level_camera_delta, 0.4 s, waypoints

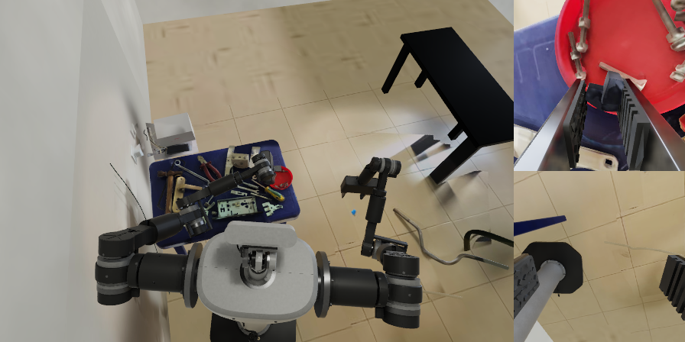R 464 1320 622, -3 100 -1, 100 3 -7, 80. L 96 1345 755, 26 92 29, 7 28 -96, 20. Camera 1401, 1 87 49, 100 -2 0

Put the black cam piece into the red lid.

R502499502 L553497510511520500494
